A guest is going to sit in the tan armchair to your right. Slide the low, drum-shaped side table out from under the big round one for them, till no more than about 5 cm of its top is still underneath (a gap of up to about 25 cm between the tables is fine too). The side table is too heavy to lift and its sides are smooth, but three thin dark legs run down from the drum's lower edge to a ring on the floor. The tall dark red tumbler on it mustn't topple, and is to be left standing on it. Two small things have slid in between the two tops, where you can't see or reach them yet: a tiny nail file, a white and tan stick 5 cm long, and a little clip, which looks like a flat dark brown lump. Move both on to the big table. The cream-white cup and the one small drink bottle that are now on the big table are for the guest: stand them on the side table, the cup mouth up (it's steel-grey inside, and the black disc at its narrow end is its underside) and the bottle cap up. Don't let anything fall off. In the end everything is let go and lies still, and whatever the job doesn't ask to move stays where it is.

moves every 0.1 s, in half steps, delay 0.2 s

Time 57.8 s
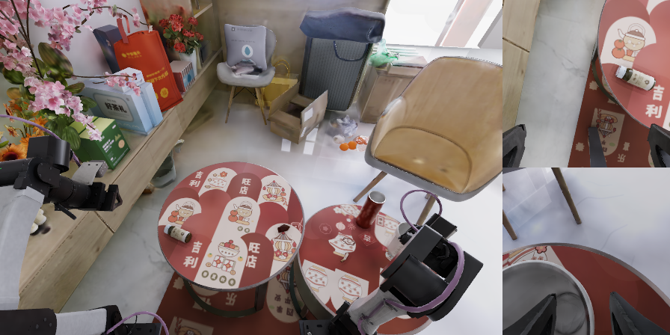C546 R649682338563567540552502415040 L397632339502591541600499498090

R500504497
R498504499
R498504499
R498504499
R497504497
R498502499
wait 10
R486478491
R477454484
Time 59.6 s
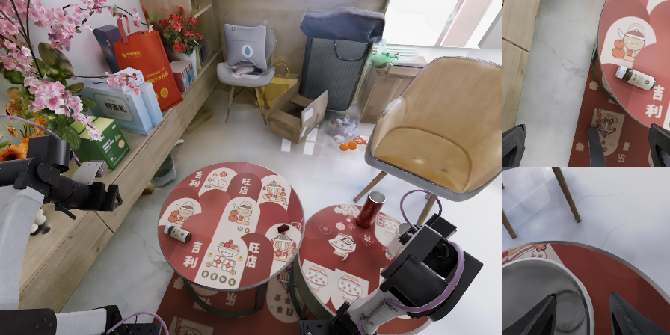C546 R648682337562567540552502415040 L397632339502591541600499498090

R464428478
R456404478501498498500
R438408481499496502500
R422418485494492508500
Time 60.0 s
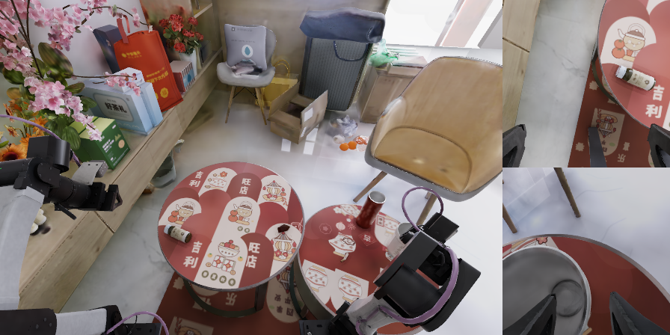C546 R644676334561569539552502415040 L397632339502591541600499498090

R399448495486488517496
R382476497480484525500
R369526497473482537494
R364560493468484543500
